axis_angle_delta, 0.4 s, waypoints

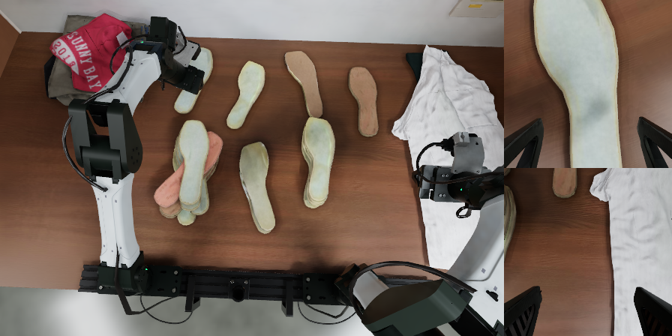R 244 -411 190, 46 2 -89, 2 -100 -1, 81. L 562 189 46, 37 -15 -92, -35 -94 1, 83. Camera 43 -25 810, 31 1 -95, 4 -100 0

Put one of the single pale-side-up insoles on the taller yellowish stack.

right position: -0.1 0.1 -0.2; rotation: 0.26 0.94 -0.25 0.4; gripper: 8.0
left position: -1.0 -0.1 -1.6; rotation: 0.31 0.95 0.06 1.7; gripper: 8.1
